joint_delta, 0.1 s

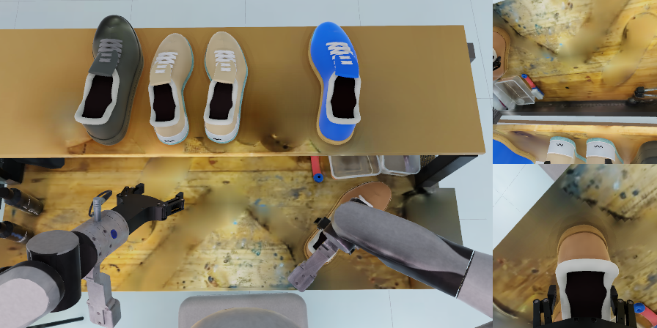R joints 138 53 -137 -127 18 14 70, 304 -212 82, 7 -6 -100, 68 73 0, 67. L joints -151 64 100 -121 -15 -38 -76, 338 142 365, 55 -32 -77, 27 94 -20, 69. Camera 151 -7 1118, 31 -1 -95, -1 -100 0

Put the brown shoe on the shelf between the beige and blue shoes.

R486449515497493611495460
